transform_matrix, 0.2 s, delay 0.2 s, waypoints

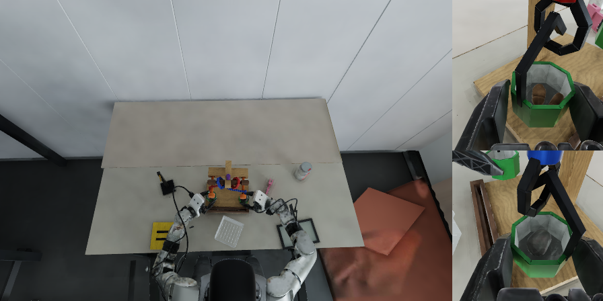R 354 -58 58, 33 85 -40, 93 -36 0, 44. L 362 88 60, 70 -65 -31, -68 -73 1, 44. Camera 78 22 1104, 44 1 -90, 3 -100 1
right matrix: 0.143 0.931 0.334 0.354 0.371 -0.364 0.854 -0.058 0.918 0.002 -0.398 0.058; gripper: 0.044
left matrix: 0.232 -0.680 0.695 0.362 -0.199 -0.733 -0.651 0.088 0.952 0.013 -0.306 0.060; gripper: 0.044

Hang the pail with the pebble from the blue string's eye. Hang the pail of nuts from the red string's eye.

right matrix: 0.148 0.930 0.335 0.351 0.378 -0.366 0.850 -0.057 0.914 0.001 -0.406 0.044; gripper: 0.031
left matrix: 0.231 -0.681 0.695 0.362 -0.201 -0.732 -0.651 0.083 0.952 0.011 -0.306 0.049; gripper: 0.030
